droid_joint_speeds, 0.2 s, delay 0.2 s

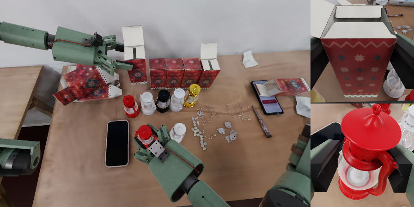R joints 141 -108 -148 -105 -4 94 40, 308 136 107, 66 51 -55, 67 -73 14, 44. L joints 47 79 -93 -85 -80 87 50, 529 176 205, 7 -92 -38, -100 -7 -1, 57. Camera 201 106 551, 43 -2 -90, -3 -100 0

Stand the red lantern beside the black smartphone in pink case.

[-0.18, 0.01, 0.00, 0.08, -0.12, -0.18, -0.07, 0.48, 0.06, 0.04, 0.00, 0.06, 0.03, -0.04, 0.11, 0.41]
